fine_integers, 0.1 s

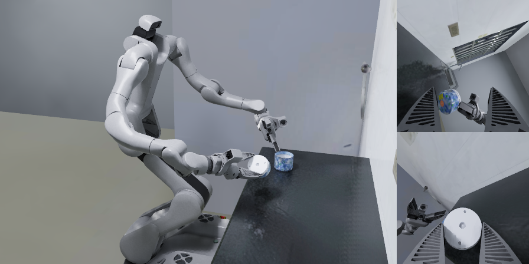R 404 -264 149, 61 75 -25, 47 -60 -64, 81. L 444 -82 212, 27 -96 8, -36 -2 93, 118. Base. Camera 659 -1848 874, -28 90 -34, 95 30 0
40361,-26377,14900,-19584,-1535,-10486,8121,44405,-8153,21216,15067,-652,5143,11838,0,0,0

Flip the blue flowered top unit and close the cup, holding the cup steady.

40577,-25129,15717,-18402,-584,-10574,7396,44406,-8153,21236,15061,-642,5122,12000,-5,-3,-4
